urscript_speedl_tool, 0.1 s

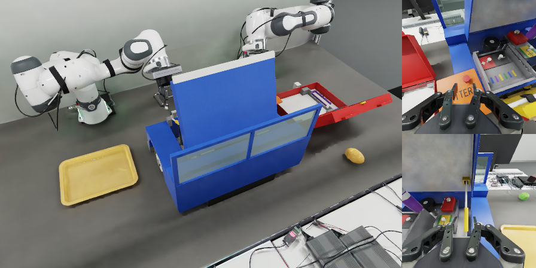R -112 771 894, 32 66 -68, -91 0 -42, 42. L 280 819 1117, 10 82 -57, -99 1 -16, 42. Camera 1077, 0 71 70, 100 0 0

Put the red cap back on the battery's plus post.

speedl(in_tool([0.000, 0.000, 0.000, 0.00, 0.00, 0.00]), a=5) # right
rq_move(128) # right
speedl(in_tool([-0.004, 0.000, 0.082, -0.01, -0.03, 0.01]), a=5) # left
rq_move(130) # left
